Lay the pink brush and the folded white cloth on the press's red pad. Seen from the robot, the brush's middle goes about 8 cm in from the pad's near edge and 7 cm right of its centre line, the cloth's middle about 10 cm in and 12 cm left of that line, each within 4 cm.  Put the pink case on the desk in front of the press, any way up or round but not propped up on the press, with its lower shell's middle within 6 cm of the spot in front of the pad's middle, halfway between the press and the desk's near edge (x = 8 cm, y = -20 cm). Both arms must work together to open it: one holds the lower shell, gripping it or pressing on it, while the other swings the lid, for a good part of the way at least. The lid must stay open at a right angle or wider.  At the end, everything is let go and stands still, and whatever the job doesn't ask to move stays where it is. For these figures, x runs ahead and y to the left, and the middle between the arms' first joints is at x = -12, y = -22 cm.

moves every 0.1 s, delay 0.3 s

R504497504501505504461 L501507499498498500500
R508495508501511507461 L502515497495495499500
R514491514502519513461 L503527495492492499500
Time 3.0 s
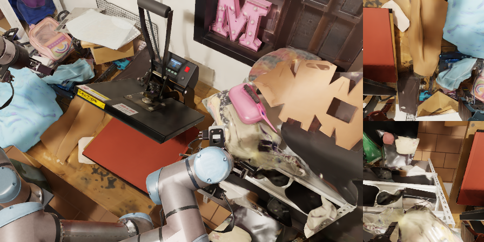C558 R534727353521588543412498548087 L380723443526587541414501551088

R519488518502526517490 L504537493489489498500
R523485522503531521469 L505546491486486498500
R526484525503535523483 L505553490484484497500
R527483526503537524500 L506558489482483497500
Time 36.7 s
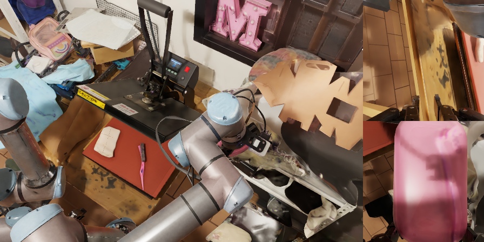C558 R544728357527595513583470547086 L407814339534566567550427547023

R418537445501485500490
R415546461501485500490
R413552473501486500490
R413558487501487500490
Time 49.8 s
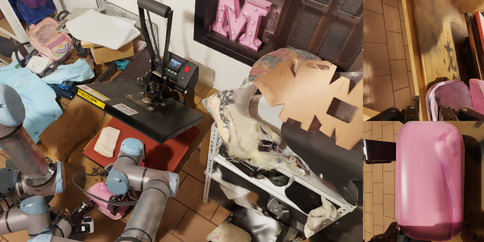C558 R443813343478589460549546574087 L412827351534567566549427548023

hold
hold
hold
hold
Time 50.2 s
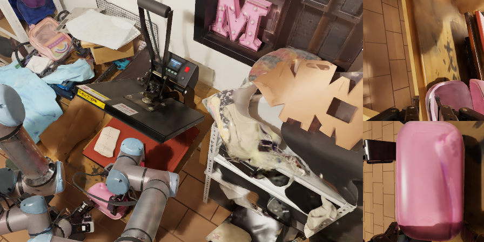C558 R443813342478589460549546574087 L412827351534567566549427548023

L500499500500500500476
L501498501500500500476
L501498501500500500476
L501498500
R509500495501500500500 L501499500500500500490
R518500489502500500500 L500499499500500500494
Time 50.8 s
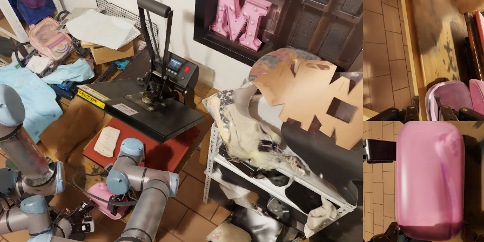C558 R443813342478589460549546574087 L412827352534566566549427548016

R519499489510499495500 L500499499500500500495
R516499490518499491500 L500500499500500500495
R510499495526499487500
R505498498532499485500
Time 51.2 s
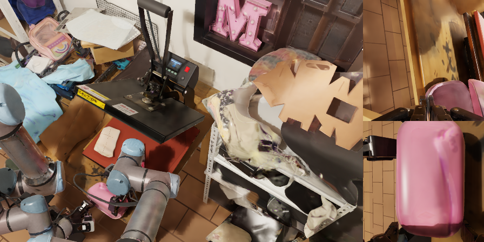C558 R446813341478589461549545575087 L412826352534566567549427548005

R502498500535500483500
R500497501536500483500
R499497502537500482500
R499496502537500482500
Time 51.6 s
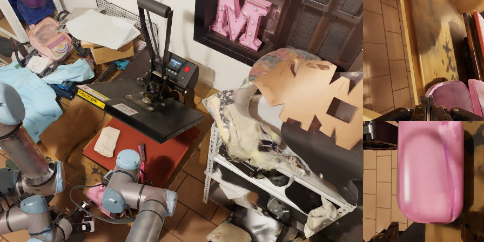C558 R448813340487597478552526582087 L412826352534566567549427548005

R493496506533499485500
R488496510528499488500
R481497515519500492500
R475498519512500495500
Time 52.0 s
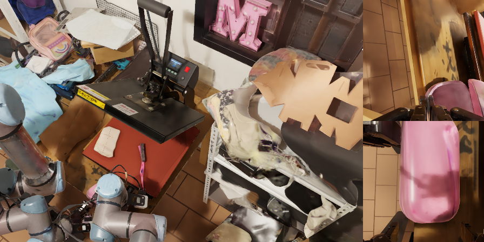C558 R448812340502600508552492585087 L412826352534566566549427548005

R479499515506500498500
R484500511503500499500
R490500507
R495500504
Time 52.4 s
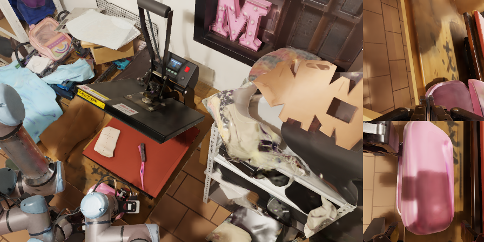C558 R443812344510596526550472582087 L412826352534566566549427548005

R497500502
hold
hold
hold
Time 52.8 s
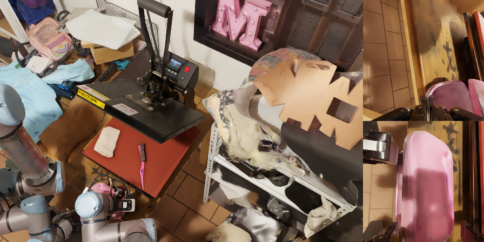C558 R441812345511596527550471581087 L412826352534566566549427548005

hold
hold
hold
R502496504
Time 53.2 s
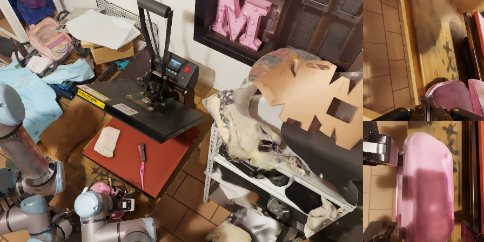C558 R441812346511595528550471581087 L412826352534566567549427548005

R503493507501500499500
R505486510503500498500
R506481512504500497500
R507477514505500497500
R508475515506500496500
R509475516506500496500
R510476517506500496500
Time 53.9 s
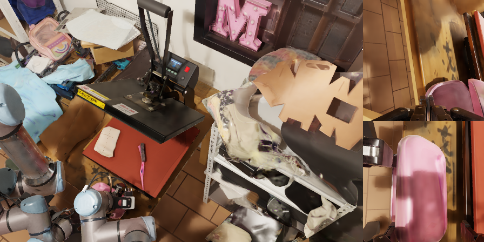C558 R442808348512595530550468580087 L412826352534566567549427548005

R510478517506500496500
R511480518505499497500
R511482518505499497500
R511484519505499497500
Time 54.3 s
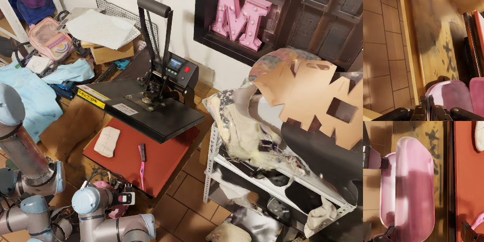C558 R444802352515593535549462579087 L412826352534566567549427548005

R511487518504500497500
R511489518503500498500
R511492517
R510493516
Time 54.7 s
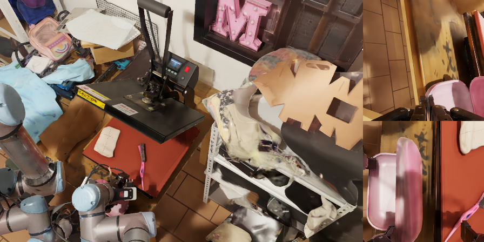C558 R446798356517591539547458577087 L412826352534566567549427548005

R510495515
R509496514
R507498510
R504499507
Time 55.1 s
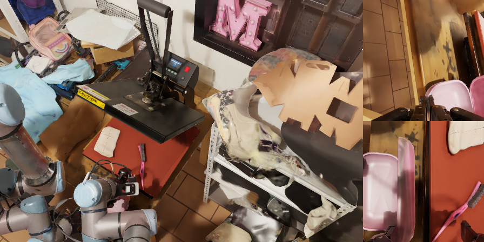C558 R449796360518590540547456577087 L412826352534566567549427548005

R502499504
R501500502
hold
hold
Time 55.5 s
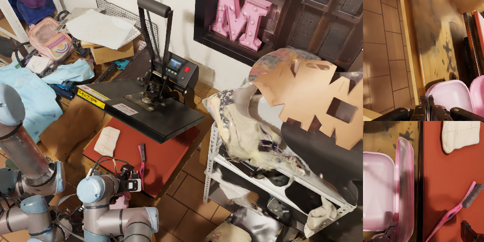C558 R451795362519590540547456577087 L412826352534566567549427548005

hold
L500500500500500500521
L500500500500500500521
L500500500500500500521
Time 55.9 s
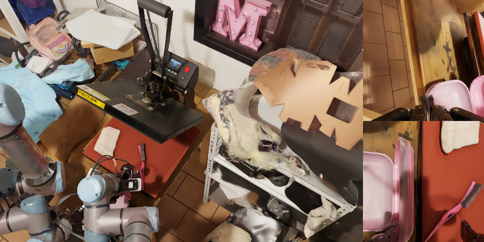C558 R451795363518590540547456577087 L412826352534566567549427548005

L500500500500500500521
L500500500500500500510
hold
hold
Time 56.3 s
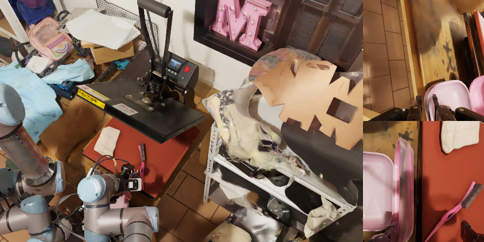C558 R451795363518590540547456577087 L412826352534566567549427548021

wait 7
R497490495 L498496496
R495480490 L496491492
R493469484 L494487487
R492461479 L492485484
R494449473 L487481482
R497439468 L483479481
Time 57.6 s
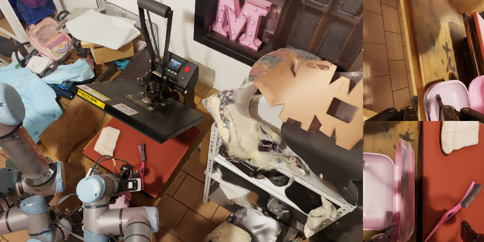C558 R450793361518590540547456577087 L412825351534566567549427547026

R500433465 L479476481
R503430464 L476474480
R504436466 L475474481
R505442469 L475475482
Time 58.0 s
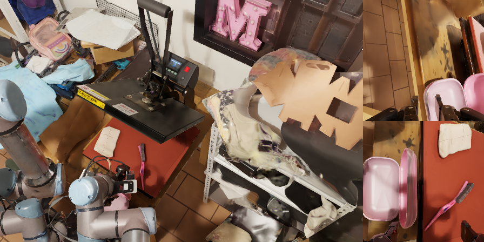C558 R449780355518590540547456577087 L408821347534566567549427547026

R504459478 L481481486
R503473486 L487487491
R502485492 L493493495
R501493496 L496496497
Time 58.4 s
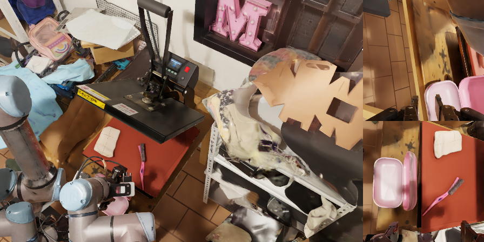C558 R449767348518590540547456577087 L403816343534566567549427547026

R501496498 L498498498
hold
hold
hold
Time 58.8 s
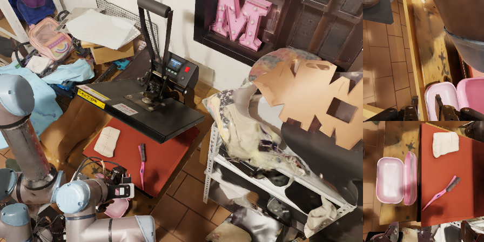C558 R450762346518590540547456577087 L401813341534566567549427547026

hold
hold
hold
hold
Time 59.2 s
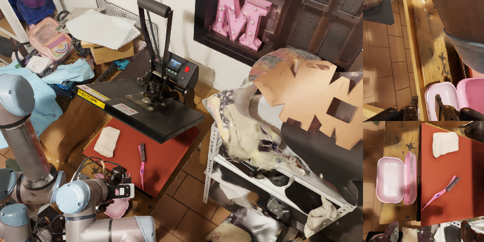C558 R450761345518590540547456577087 L401813341534566567549427547026

hold
hold
hold
hold
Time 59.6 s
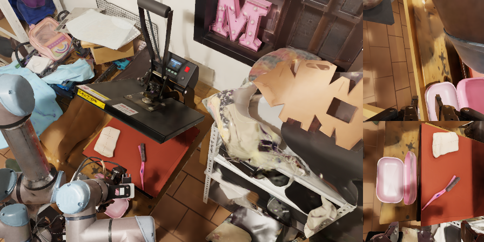C558 R450761345518590540547456577087 L401813341534566567549427548026

hold
hold
hold
hold
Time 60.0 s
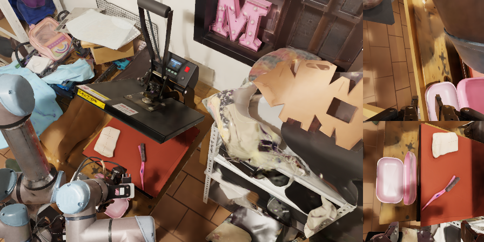C558 R450761346518590540547456577087 L401813341534566566549427548026

hold
hold
hold
hold
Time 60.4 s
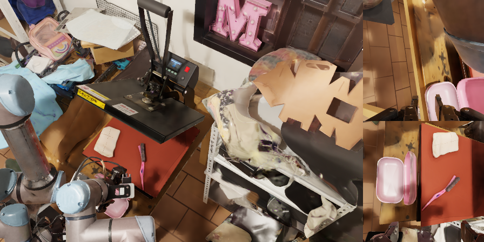C558 R450762346518590540547456577087 L401813341534566566549427548026

done
